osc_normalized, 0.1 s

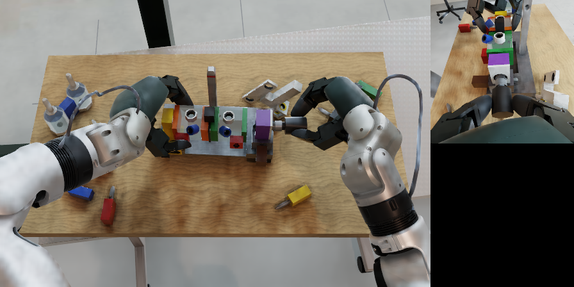R 364 -98 167, 0 81 -59, 100 -5 -8, 23, tips -26 63 123, -24 94 121, -53 37 50. L 365 67 166, -3 -72 -70, 100 -4 1, 53, tips 22 49 121, 24 111 119, 49 35 46. Camera 1 3 803, 46 3 -89, 1 -100 -3

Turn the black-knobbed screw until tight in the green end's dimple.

[0.001, 0.004, 0.000, 0.012, 0.226, 0.006, 0.72, 0.000, 0.000, 0.000, 0.000, 0.000, 0.000, 0.000, 0.000, 0.000, 0.000, 0.000, 0.000, 0.000, 0.000, 0.000, 0.83, 0.000, 0.000, 0.000, 0.000, 0.000, 0.000, 0.000, 0.000, 0.000]
